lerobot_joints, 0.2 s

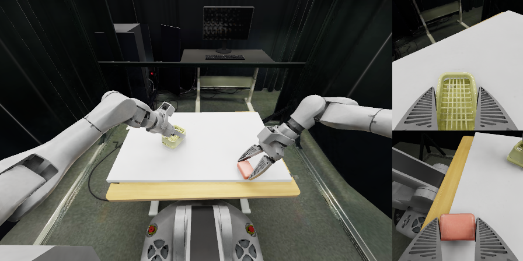R joints -12 -67 -80 -88 24 6 69, 287 -187 36, -15 56 -81, 97 25 0, 82. L joints 38 40 35 -102 -51 66 8, 505 133 49, 57 -27 -78, -52 -85 -9, 97. Base. Camera -112 26 604, 75 0 -66, 0 -100 0
{"right_j1.pos": -12.3, "right_j2.pos": -67.3, "right_j3.pos": -80.0, "right_j4.pos": -88.5, "right_j5.pos": 23.6, "right_j6.pos": 5.8, "right_j7.pos": 69.3, "right_grip.pos": 68, "left_j1.pos": 38.3, "left_j2.pos": 39.5, "left_j3.pos": 35.4, "left_j4.pos": -102.0, "left_j5.pos": -51.1, "left_j6.pos": 65.7, "left_j7.pos": 7.7, "left_grip.pos": 81, "forward.pos": 0.0, "left.pos": 0.0, "turn_left.pos": 0.0}

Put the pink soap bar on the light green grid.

{"right_j1.pos": -11.3, "right_j2.pos": -68.7, "right_j3.pos": -79.7, "right_j4.pos": -90.9, "right_j5.pos": 24.0, "right_j6.pos": 4.5, "right_j7.pos": 69.6, "right_grip.pos": 65, "left_j1.pos": 39.0, "left_j2.pos": 42.8, "left_j3.pos": 37.0, "left_j4.pos": -101.8, "left_j5.pos": -53.9, "left_j6.pos": 60.2, "left_j7.pos": 7.0, "left_grip.pos": 76, "forward.pos": -0.1, "left.pos": -0.2, "turn_left.pos": 0.0}
